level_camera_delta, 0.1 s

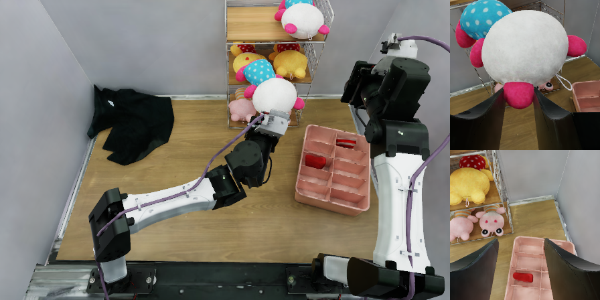R 325 479 490, 15 25 96, 99 4 -16, 53. L 94 548 446, 29 -12 95, 95 15 -27, 30. Camera 907, -2 84 54, 100 2 0

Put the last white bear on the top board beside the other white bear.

R500500500500500500501 L481412522515522501490
